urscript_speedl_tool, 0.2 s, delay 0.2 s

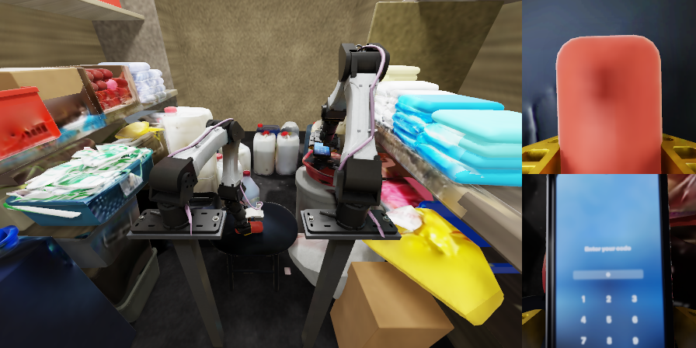R 291 379 828, 8 86 50, 97 4 -24, 81. L -60 684 616, 38 92 6, 7 3 -100, 47. Camera 1114, 0 53 85, 100 0 0

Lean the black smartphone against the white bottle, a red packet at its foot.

speedl(in_tool([0.002, 0.000, 0.000, 0.00, 0.00, 0.00]), a=5) # right
rq_move(147) # right
speedl(in_tool([-0.010, -0.006, 0.024, 0.00, 0.00, -0.02]), a=5) # left
rq_move(139) # left
